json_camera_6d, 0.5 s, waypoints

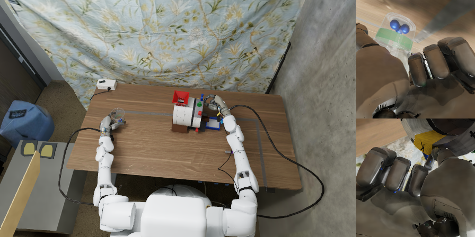R 171 -118 1429, -80 -3 60, -40 77 -49, 0, tips -27 -168 227, -27 -172 226, -9 -152 134, 12 -153 130, 32 -157 124. L -415 8 1523, 45 -7 89, -74 -58 32, 92, tips -66 119 226, -68 229 226, -23 155 127, -2 156 126, 18 164 119. Camera 1329, 1 -54 -84
{"right": {"position": [0.171, -0.118, 1.429], "rotation": [0.449, 0.633, 0.630, -0.399, 0.773, -0.493], "gripper": 0.000, "thumb": [-0.027, -0.168, 0.227], "index": [-0.027, -0.172, 0.226], "middle": [-0.009, -0.152, 0.134], "ring": [0.012, -0.153, 0.130], "little": [0.032, -0.157, 0.124]}, "left": {"position": [-0.415, 0.008, 1.523], "rotation": [-0.498, 0.808, 0.316, -0.744, -0.585, 0.324], "gripper": 0.092, "thumb": [-0.066, 0.119, 0.226], "index": [-0.068, 0.229, 0.226], "middle": [-0.023, 0.155, 0.127], "ring": [-0.002, 0.156, 0.126], "little": [0.018, 0.164, 0.119]}}

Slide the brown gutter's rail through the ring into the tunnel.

{"right": {"position": [0.185, -0.116, 1.428], "rotation": [0.461, 0.630, 0.626, -0.391, 0.777, -0.494], "gripper": 0.002, "thumb": [-0.029, -0.165, 0.229], "index": [-0.028, -0.175, 0.228], "middle": [-0.009, -0.152, 0.134], "ring": [0.012, -0.153, 0.130], "little": [0.032, -0.157, 0.124]}, "left": {"position": [-0.415, 0.008, 1.523], "rotation": [-0.499, 0.807, 0.315, -0.743, -0.586, 0.323], "gripper": 0.085, "thumb": [-0.066, 0.121, 0.227], "index": [-0.068, 0.228, 0.227], "middle": [-0.023, 0.155, 0.128], "ring": [-0.002, 0.156, 0.126], "little": [0.018, 0.164, 0.119]}}
